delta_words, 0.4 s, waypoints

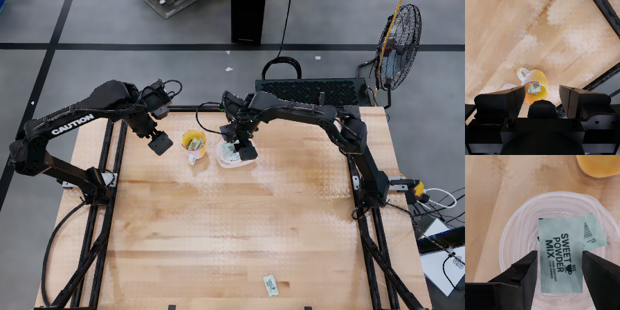R 7 937 467, -33 94 -10, -29 0 96, 32. L -234 816 435, 13 98 12, -67 0 74, 49. Camera 1039, 0 91 42, 100 0 0

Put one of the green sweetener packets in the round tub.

R left 1 down 27 away 1 tipaway 0 close 6 L down 1 tipaway 0 open 1
